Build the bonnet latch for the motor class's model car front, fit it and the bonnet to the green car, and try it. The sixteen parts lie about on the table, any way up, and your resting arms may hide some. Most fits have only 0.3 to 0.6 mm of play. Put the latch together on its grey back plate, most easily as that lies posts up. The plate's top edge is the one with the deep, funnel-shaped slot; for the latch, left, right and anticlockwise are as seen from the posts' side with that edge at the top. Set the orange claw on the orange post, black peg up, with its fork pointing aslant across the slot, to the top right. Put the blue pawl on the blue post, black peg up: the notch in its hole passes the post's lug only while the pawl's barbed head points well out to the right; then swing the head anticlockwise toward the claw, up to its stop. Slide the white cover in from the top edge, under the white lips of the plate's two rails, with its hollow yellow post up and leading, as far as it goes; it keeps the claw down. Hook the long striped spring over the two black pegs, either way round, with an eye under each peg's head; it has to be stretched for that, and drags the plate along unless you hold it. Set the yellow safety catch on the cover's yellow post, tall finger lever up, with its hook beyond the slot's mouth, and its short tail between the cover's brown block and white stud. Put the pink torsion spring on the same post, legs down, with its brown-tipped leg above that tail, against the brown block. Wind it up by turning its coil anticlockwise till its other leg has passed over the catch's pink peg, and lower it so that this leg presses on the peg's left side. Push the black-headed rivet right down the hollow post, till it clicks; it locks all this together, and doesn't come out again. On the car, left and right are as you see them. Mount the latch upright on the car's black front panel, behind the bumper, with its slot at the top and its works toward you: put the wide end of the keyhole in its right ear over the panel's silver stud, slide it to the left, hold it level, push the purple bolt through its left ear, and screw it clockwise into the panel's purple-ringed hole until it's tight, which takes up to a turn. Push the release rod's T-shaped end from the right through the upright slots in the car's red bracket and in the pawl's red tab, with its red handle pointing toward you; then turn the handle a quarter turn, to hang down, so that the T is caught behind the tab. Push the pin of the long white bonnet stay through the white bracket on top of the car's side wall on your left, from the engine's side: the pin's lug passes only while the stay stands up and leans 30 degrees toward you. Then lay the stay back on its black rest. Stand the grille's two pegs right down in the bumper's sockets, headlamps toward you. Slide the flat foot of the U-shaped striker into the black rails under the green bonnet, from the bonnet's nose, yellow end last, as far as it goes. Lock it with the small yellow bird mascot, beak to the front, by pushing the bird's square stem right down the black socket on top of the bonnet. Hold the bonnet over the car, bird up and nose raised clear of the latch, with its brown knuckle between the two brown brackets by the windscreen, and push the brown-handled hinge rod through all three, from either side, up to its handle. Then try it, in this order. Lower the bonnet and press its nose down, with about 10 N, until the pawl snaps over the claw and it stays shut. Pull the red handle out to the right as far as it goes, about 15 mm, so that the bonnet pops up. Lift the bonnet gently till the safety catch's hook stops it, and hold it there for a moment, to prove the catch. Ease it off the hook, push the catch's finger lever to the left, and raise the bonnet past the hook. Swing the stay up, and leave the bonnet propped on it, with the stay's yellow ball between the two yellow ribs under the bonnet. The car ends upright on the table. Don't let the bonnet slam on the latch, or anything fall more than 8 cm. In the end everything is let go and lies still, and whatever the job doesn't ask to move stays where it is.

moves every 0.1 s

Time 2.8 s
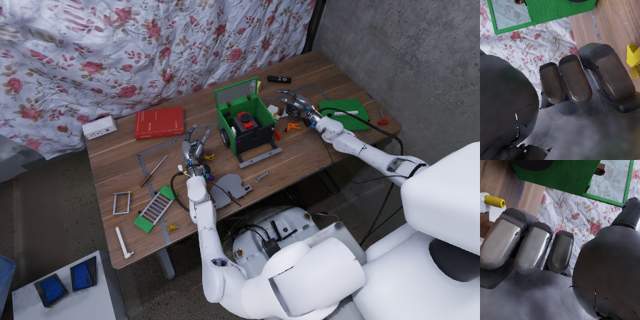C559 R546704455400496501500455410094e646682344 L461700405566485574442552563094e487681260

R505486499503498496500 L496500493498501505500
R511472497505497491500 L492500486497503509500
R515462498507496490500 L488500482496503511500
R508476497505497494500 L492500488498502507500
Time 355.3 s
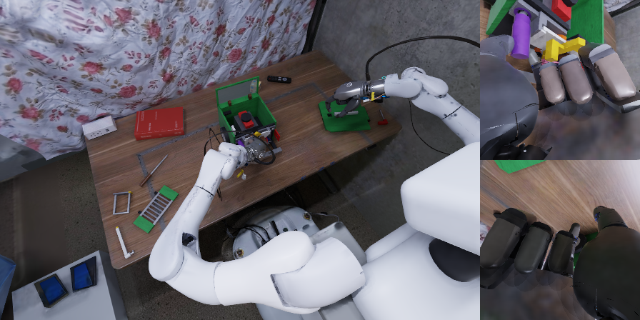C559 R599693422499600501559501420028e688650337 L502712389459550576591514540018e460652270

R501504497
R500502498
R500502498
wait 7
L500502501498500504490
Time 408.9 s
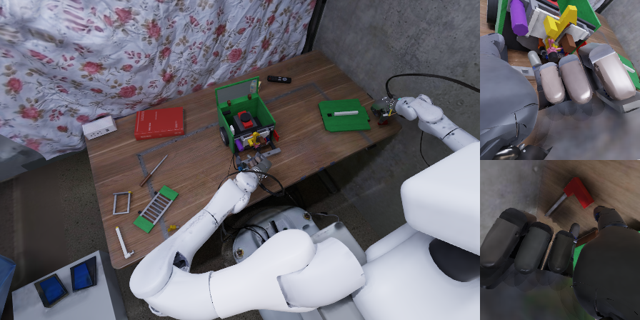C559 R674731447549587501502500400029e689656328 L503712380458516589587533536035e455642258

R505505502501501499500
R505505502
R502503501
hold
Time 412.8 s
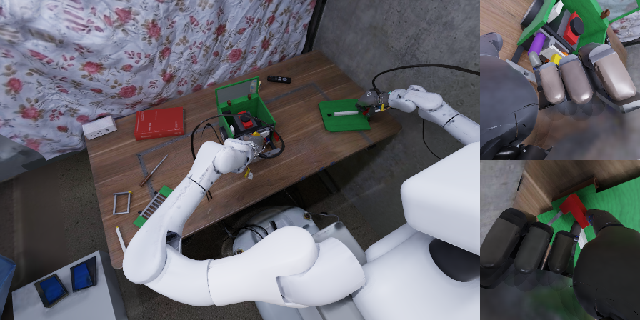C559 R655725451547587517536498407011e689649336 L494696377438552559577523560038e453635268

R473492500501487500491 L500488507495491494500
R468492498500484500491 L501489507493489492500
R475494499500488500491 L500489508496492495500
R476494499500489500491 L501491507495491495505
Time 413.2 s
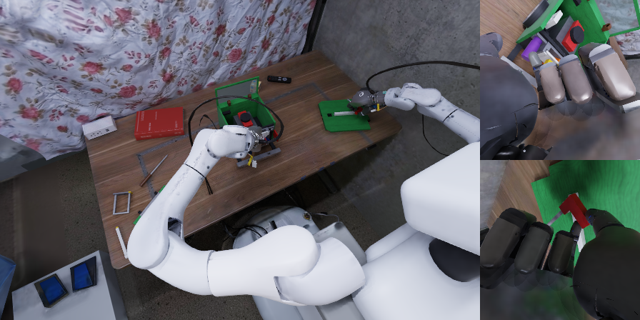C559 R643723450542587526554499416011e689646339 L495692379436563545569522569039e454634276

R470494497500485499491 L505492506492489492505
R476493499501488499491 L504493508495492494500
R476494498501488500491e494504508 L503493509495491494500
R469494495500484500491e492506510 L507494508492488492500
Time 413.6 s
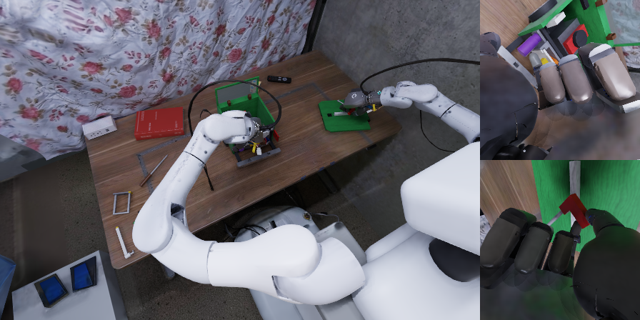C559 R632722448537587534569498428011e687644343 L497689382438573529561522576042e455634284

R475494498500489501491 L505494507495491494500
R476492500501489501491 L506495508494491494500
R470494495501485500491 L508496509492488492500
R478495496500489500491 L507496508495492494500
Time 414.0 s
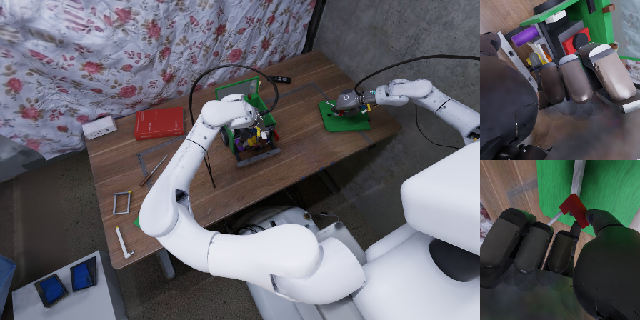C559 R621720446530587540581499441011e685644347 L501687385443581513553524582042e458633291

R477494496500488500491e491507510 L507497508494492494506
R471494494501484500491e488508513 L511497510492488492506
R475493496501489502491 L508497509495491495500
R477493496501489501491 L509498508494491495500
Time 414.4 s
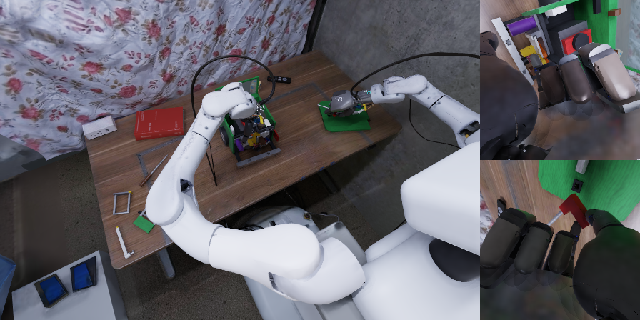C559 R612719443522587545590500457011e681646351 L504686388450587499544527586047e460632297

R471495492500484500491 L514499510491488492500
R478495494500489500491 L510499509495492494500
R477494496501489500491e488505511 L510500510495492494500
R471496490501484500491e485505515 L516501512492488492500
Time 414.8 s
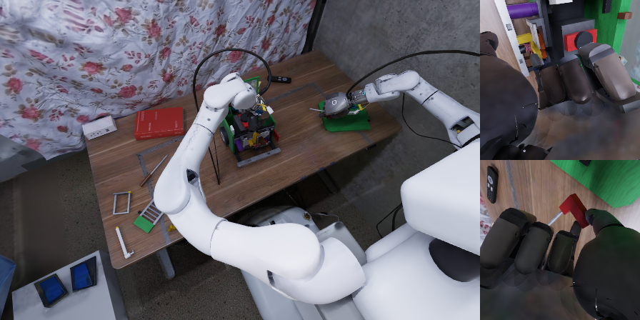C559 R603719439514587548597499475011e678646356 L510686392461590484535531589047e464632303

R476495492500489501491 L512500509494492494500
R478494494500489501491 L514501510494492494500e507490514
R472496489500484500491 L518503514491487492500e511490519
R478496491500489501491 L513502510494492495500
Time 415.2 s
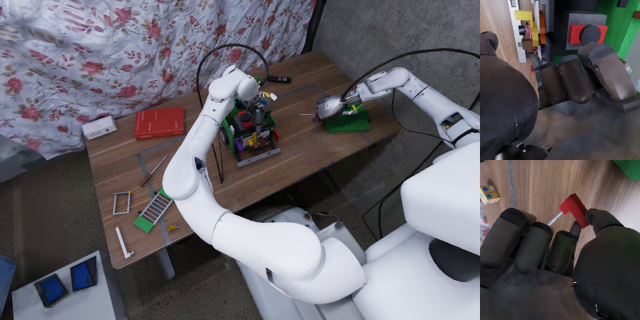C559 R593718435504587549600500493011e672647361 L517687397473592470526536589047e468631310

R478495492501489501491e492492512 L515505511494492495500
R475498488501485500491e489490515 L523507516492488493500
R480497490500488500491 L519505512494492495500
R484497491500491500491 L519508511496494496500e512495513
